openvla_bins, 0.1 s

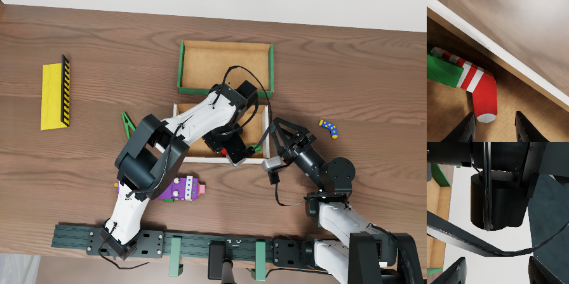R 153 -41 773, -65 -74 19, 3 -27 -96, 45. L 19 9 926, -5 42 91, -80 52 -29, 30. Camera 925, 1 -31 -95

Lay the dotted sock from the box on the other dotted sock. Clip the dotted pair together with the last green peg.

128 128 128 128 128 128 129 125 127 124 130 127 118 83
